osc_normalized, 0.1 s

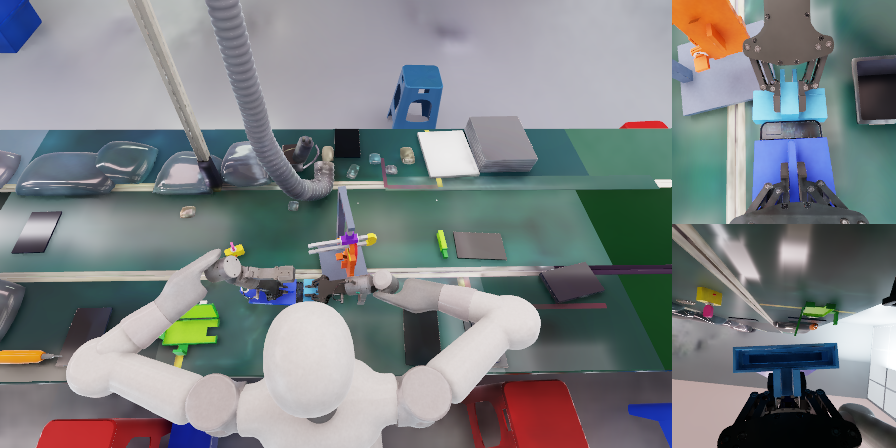R 356 33 156, 10 89 -44, -99 4 -14, 20. L 356 116 174, 11 -55 -83, -99 2 -14, 8. Camera -97 -16 1244, 55 -3 -84, -4 -100 2

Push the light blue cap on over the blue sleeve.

[0.003, -0.014, -0.007, 0.028, 0.003, 0.010, 1.00, 0.000, 0.000, 0.000, 0.000, 0.000, 0.000, 1.00]
